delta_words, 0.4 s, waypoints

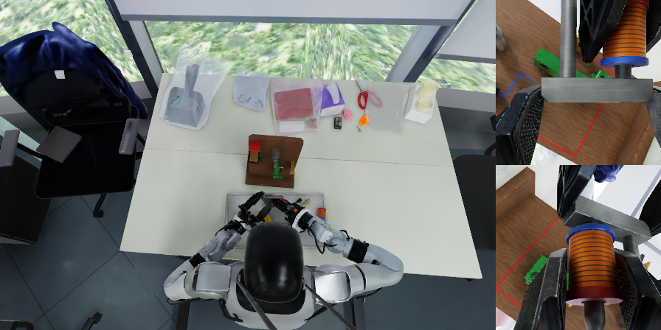R 86 895 282, -69 31 65, -55 -81 -19, 29. L 50 900 283, 70 -11 70, 45 83 -33, 64. Camera 1038, -1 91 41, 100 1 0

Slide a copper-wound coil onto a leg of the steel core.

R left 4 down 2 away 1 tipaway 0 close 14 L left 1 ccw 1 close 14
